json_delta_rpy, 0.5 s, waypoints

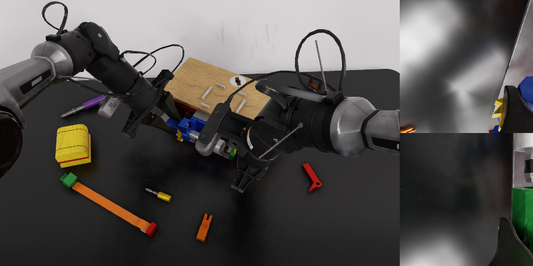R 352 -57 64, 36 7 -93, 82 -49 28, 28. L 436 86 68, -5 -55 -83, 82 -49 27, 21. Camera 14 19 567, 62 2 -78, -1 -100 -3

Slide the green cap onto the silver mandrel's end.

{"right": {"position": {"x": 5.6, "y": 9.2, "z": 0.7}, "rotation": {"roll": 0.2, "pitch": 0.0, "yaw": -0.4}, "grip": 0.00}, "left": {"position": {"x": -3.9, "y": -6.8, "z": 1.7}, "rotation": {"roll": -1.0, "pitch": 0.8, "yaw": -0.7}, "grip": 0.00}}
